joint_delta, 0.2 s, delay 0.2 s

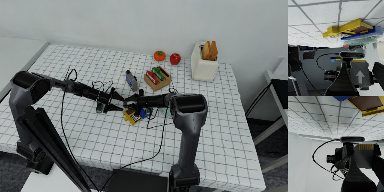R joints 15 111 -53 92 61 32, 305 -13 98, 5 93 -37, -99 0 -13, 31. L joints -15 114 -54 -90 62 -31, 305 12 80, 2 -92 -39, 99 -3 11, 47. Camera -158 -172 766, 61 9 -78, 16 -99 1

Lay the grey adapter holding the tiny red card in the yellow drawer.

R500500500500500500469 L484510494483477505501
